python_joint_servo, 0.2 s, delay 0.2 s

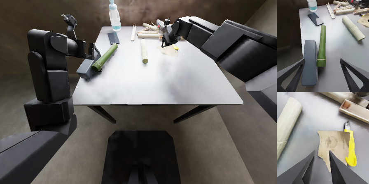R joints -73 19 70 -43 -68 4 59, 806 -166 52, 43 19 -88, 43 -90 1, 37. L joints 27 -23 2 110 33 -4 -88, 603 272 138, 72 -19 -67, -25 -97 0, 99. Torso joints 140. Base. Camera 218 24 396, 50 0 -86, 0 -100 0
right.servo_j([-1.268, 0.331, 1.229, -0.742, -1.190, 0.072, 1.026])
right.gripper.move(0.037)
left.servo_j([0.469, -0.406, 0.028, 1.922, 0.575, -0.065, -1.534])
left.gripper.move(0.099)
torso.move(0.140)
base.move(0.000, 0.000, 0.000)

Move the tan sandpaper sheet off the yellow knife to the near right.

right.servo_j([-1.268, 0.310, 1.234, -0.706, -1.190, 0.084, 1.006])
right.gripper.move(0.038)
